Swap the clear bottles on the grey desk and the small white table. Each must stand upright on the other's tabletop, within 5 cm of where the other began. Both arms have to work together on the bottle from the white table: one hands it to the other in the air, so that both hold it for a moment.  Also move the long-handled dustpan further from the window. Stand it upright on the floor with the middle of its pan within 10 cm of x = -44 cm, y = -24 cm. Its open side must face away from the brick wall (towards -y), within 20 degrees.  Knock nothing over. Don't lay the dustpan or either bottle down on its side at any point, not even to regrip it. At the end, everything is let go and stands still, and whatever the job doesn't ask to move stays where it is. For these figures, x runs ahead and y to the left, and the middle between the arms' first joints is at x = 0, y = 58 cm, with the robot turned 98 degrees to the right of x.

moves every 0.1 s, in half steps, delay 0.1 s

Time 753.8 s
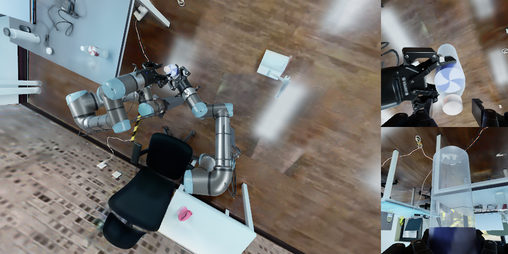C611 R414721270438538569426500433063 L416696267532591528433500574060

L504514504
L504512504
L502512502
L502510502
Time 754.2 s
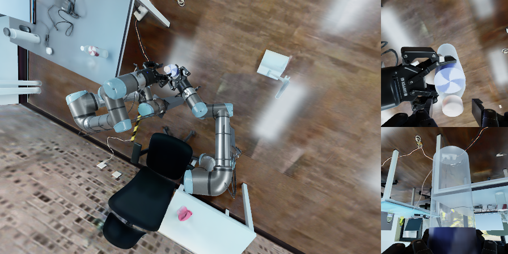C611 R414721270438538569426500433063 L416698267532590529433500574060

L502510502
L502510502
L502510502
L502512502
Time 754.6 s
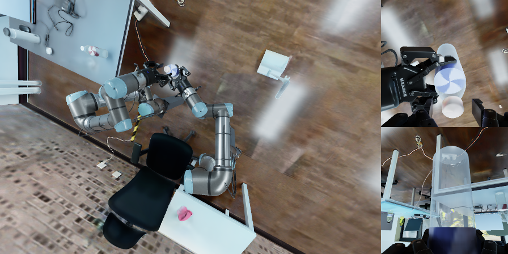C611 R414721270438538569426500433063 L417698268532590529433500574060

L504512502
L504512502
L502508502500500500460
L502506502500500500460
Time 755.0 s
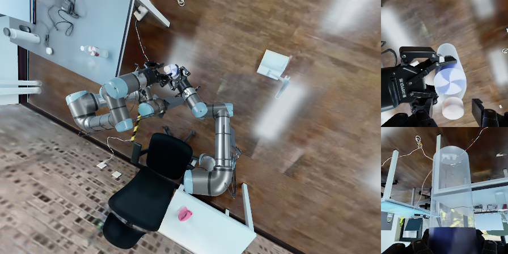C611 R414721270438538569426500433063 L417699268532590529433500574060

L500506502500500500460
L500504502
L500504500500500502460
L500502500500500502466
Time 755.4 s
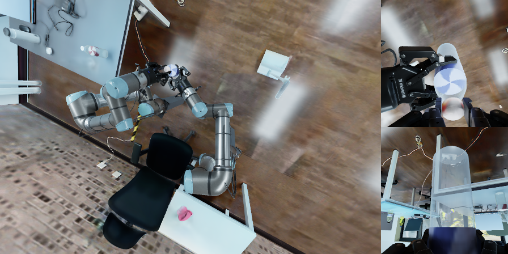C611 R414721270438538569426500433063 L417700268532590529433500574032

L500502500500500502469
L500502500500500502469
L500500500500500500469
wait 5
R500498498500500500525
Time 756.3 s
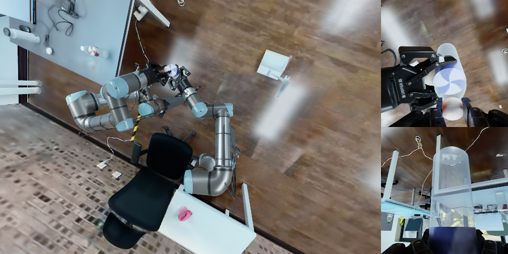C611 R414721270438538569426500433063 L417700268531591529433500574031

R500498498500500500525
R500498498500500500525
R500496498500500500525
R500498498500500500524
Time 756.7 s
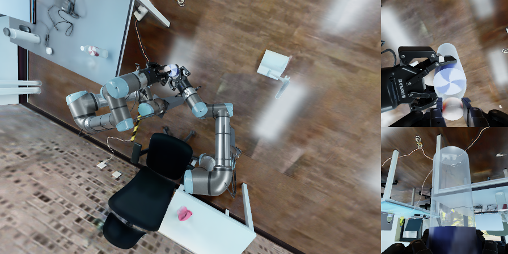C611 R414721270438538569426500433073 L417700268531591529433500574031

R500502500500500500506
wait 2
L498500504
L496500518500496500490
L488500540500488500490
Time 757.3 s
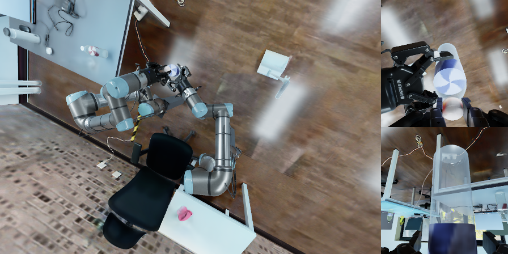C611 R414721270438538569426500433088 L417700268531591529432500574031

L480502568500480500490
L468502600500472500490
L451504630500462500490
L431508660500454500490
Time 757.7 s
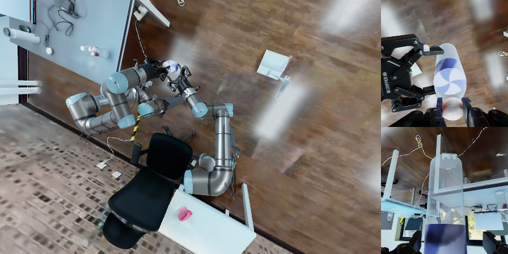C611 R414721270438538569426500433088 L415701275529591531427500569031

L405512686500448500490
L377516708500442500490
L343522723500436500490
L369518673500450500490
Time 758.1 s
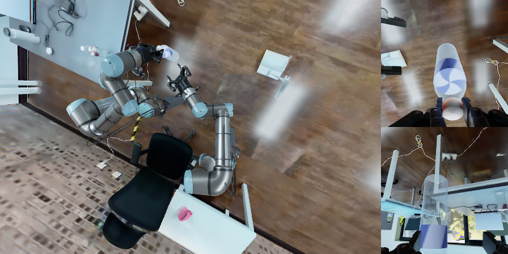C611 R414721270438538569426500433088 L404702297521591536415500552031

L339522679500446498490
L303528683500442498490
L337522645500454498490
L293530655500446500490
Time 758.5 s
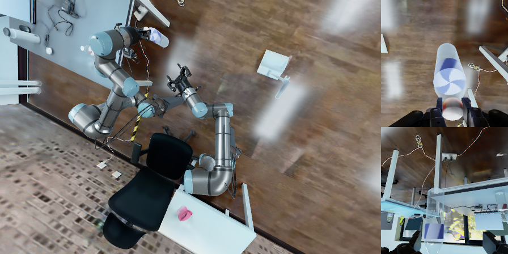C611 R414721270438538569426500433088 L385705319513591540405500531031

L251536655500442500490
L292530621502452500490
L246538621502446500490
L308528583502460500490
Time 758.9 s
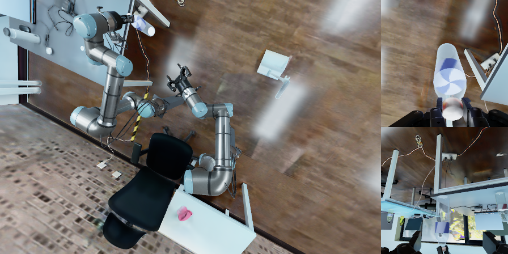C611 R414721270438538569426500433088 L360709337504591541400500509031

L256538583500452500490
L208546575500446500490
L256538557500456500490
L212546545500450500490
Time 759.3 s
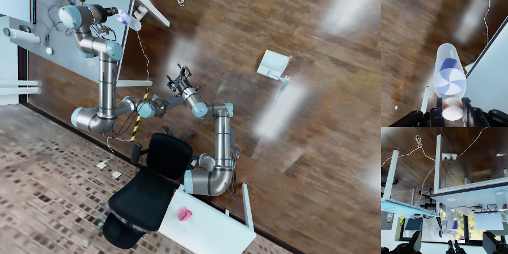C611 R414721270438538569426500433088 L331714347495591541401500489031

L286534527502464500490
L244542513502458500490
L210550493502452500490
L260542489500462500490
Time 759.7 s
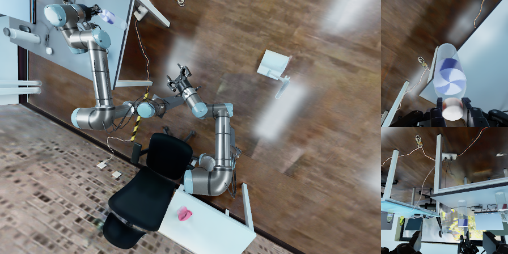C611 R414721270438538569426500433088 L301719351488591540404500471031

L234548471500458500490
L228550451500456500490
L284540457500466500490
L278542443502464500490
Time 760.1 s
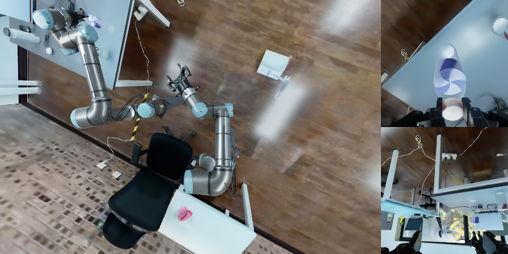C611 R414721270438538569426500433088 L269725349481591537411500454031

L288540435502466500490
L298540429502468500490
L322536431500472500490
L364528443500478500490
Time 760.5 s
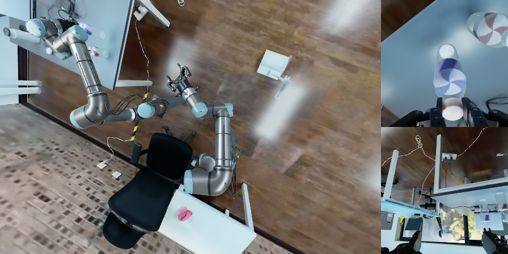C611 R414721270438538569426500433088 L243730341476591534418500442031

L410518462500486500490
L448510478500492500490
L474504490
L488500496
